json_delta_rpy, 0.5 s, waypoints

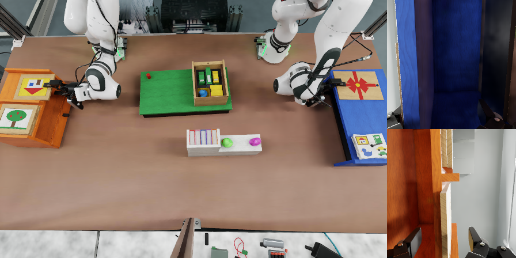R 350 -704 194, -4 -100 0, 0 0 100, 71. L 322 783 130, -2 99 -15, 0 -15 -99, 89. Camera 853 32 1049, -32 -1 -95, 0 100 -1

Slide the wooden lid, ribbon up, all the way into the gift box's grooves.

{"right": {"position": {"x": -1.6, "y": 0.2, "z": 0.7}, "rotation": {"roll": 0.0, "pitch": -0.1, "yaw": -0.1}, "grip": 0.00}, "left": {"position": {"x": -4.1, "y": -50.5, "z": -6.7}, "rotation": {"roll": -1.2, "pitch": 0.2, "yaw": -0.1}}}
